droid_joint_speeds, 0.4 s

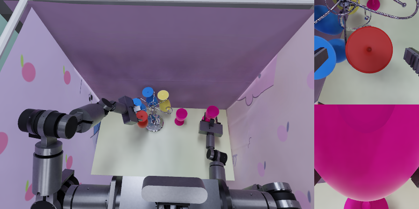R joints -105 107 98 -90 -2 -6 -14, 515 -313 186, 96 -16 -22, -16 -99 2, 69. L joints 146 -97 -93 -88 -53 -29 -68, 438 165 367, 22 -40 -89, -94 -32 -9, 78. Camera 52 38 1330, 42 2 -91, 3 -100 -1

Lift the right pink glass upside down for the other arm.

[-0.06, 0.02, -0.02, -0.12, 0.01, 0.06, -0.02, 0.64, 0.00, 0.00, 0.00, 0.00, 0.00, 0.00, 0.00, 0.00]
